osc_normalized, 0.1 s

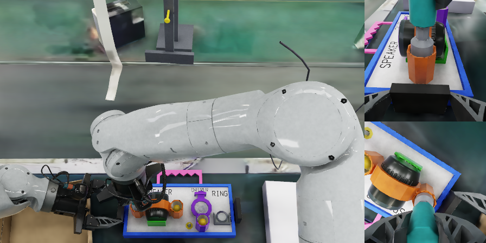R 306 114 120, 0 0 -100, -51 86 -1, 24. L 304 165 40, 0 -87 -50, -100 0 0, 56. Camera 0 11 855, 58 -1 -81, 0 -100 1

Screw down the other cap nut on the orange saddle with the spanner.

[-0.002, 0.001, 0.000, 0.000, 0.000, 0.000, 1.00, 0.000, 0.000, 0.000, 0.000, 0.000, 0.000, 0.63]
